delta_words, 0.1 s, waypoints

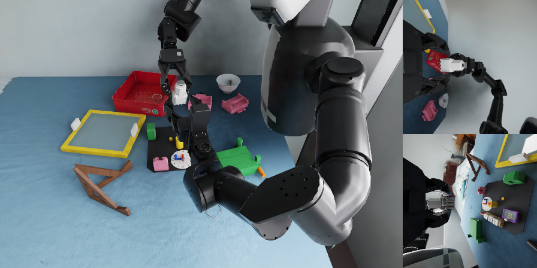R -78 484 707, 20 54 -82, 95 9 29, 46. L -69 474 677, -28 -12 95, 95 9 29, 62. Camera 724, 0 68 73, 100 0 0

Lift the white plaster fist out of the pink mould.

R right 1 down 1 tipaway 0 close 46 L up 2 away 3 tipaway 1 cw 1 open 1
